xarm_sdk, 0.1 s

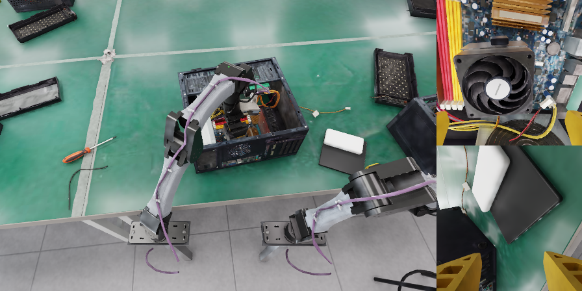R 172 -492 93, 77 21 -61, -57 -20 -79, 48. L 369 -31 122, -6 -7 -100, -94 -34 8, 93. Camera -164 1 876, 50 3 -86, 1 -100 -3
right.set_servo_cartesian([172.0, -492.3, 93.4, -127.4, -1.9, -72.9])
right.set_gripper_position(439)
left.set_servo_cartesian([369.1, -31.1, 122.1, 175.6, -2.8, -70.1])
left.set_gripper_position(849)

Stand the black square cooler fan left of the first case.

right.set_servo_cartesian([171.0, -486.2, 108.5, -126.2, 0.8, -73.9])
right.set_gripper_position(442)
left.set_servo_cartesian([383.6, -41.5, 133.4, 178.2, -7.5, -68.7])
left.set_gripper_position(850)
